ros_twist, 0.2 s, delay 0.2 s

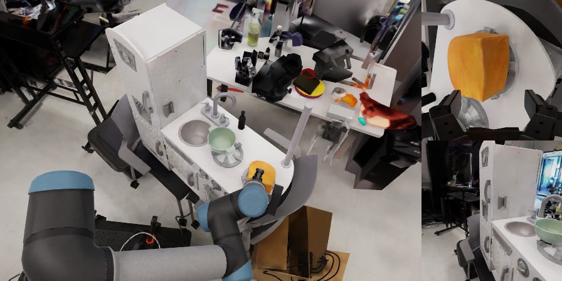R 529 -439 383, 59 -2 -81, -80 12 -58, 68. Camera 47 -404 1304, 56 14 -81, 24 -97 -1

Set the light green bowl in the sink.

twist: {linear: {x: -0.001, y: 0.001, z: -0.003}, angular: {x: 0.02, y: 0.00, z: 0.00}}
gripper: {position: 0.068}
